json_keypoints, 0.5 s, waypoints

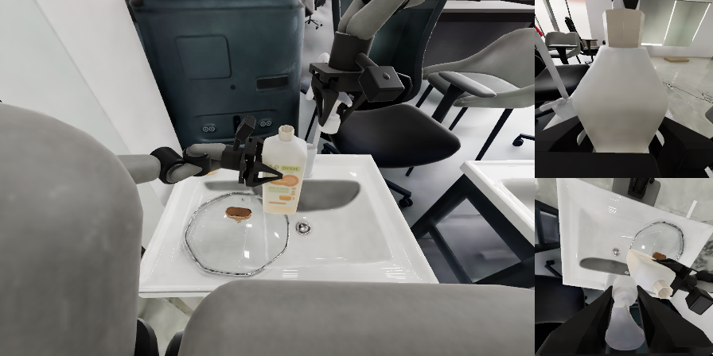R 421 -57 296, -9 5 -100, -27 96 7, 36. L 426 36 167, -5 -99 -16, -100 5 1, 61. Base. Camera 65 58 500, 69 2 -72, 2 -100 0
{"right": {"points": [431.8, -62.7, 415.3, 428.9, -83.8, 293.9, 413.7, -30.2, 297.8]}, "left": {"points": [432.4, 154.4, 185.6, 385.8, 38.0, 167.5, 466.6, 33.9, 166.4]}, "base": [0.0, 0.0, 0.000]}

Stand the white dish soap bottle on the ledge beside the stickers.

{"right": {"points": [435.3, -95.0, 370.0, 415.9, -91.8, 251.2, 415.1, -71.9, 253.6]}, "left": {"points": [434.4, 213.8, 197.8, 426.4, 93.8, 179.3, 466.5, 98.0, 179.0]}, "base": [-0.4, 0.3, -0.001]}
